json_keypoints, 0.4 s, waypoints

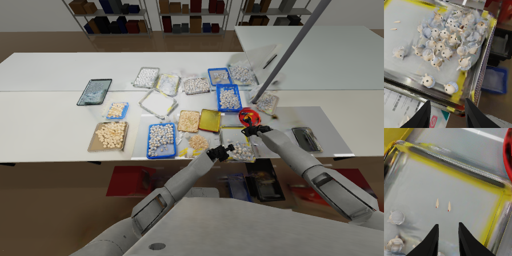R 609 -367 120, 45 27 -85, 42 -91 -6, 21. L 412 -195 135, 27 -66 -70, -93 -37 0, 35. Base. Head 0 62. Camera 162 59 983, 48 1 -88, 2 -100 0
{"right": {"points": [555.7, -399.1, 222.1, 600.9, -348.5, 121.0, 618.1, -385.6, 118.4]}, "left": {"points": [379.7, -115.1, 219.0, 386.3, -205.2, 135.3, 437.6, -184.6, 135.4]}, "base": [0.0, 0.0, 0.000], "head": [0.000, 1.078]}

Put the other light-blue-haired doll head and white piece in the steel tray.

{"right": {"points": [524.5, -423.2, 244.8, 568.4, -373.7, 142.5, 586.0, -411.8, 140.2]}, "left": {"points": [363.5, -70.2, 236.6, 369.8, -159.0, 151.4, 421.7, -138.0, 151.7]}}
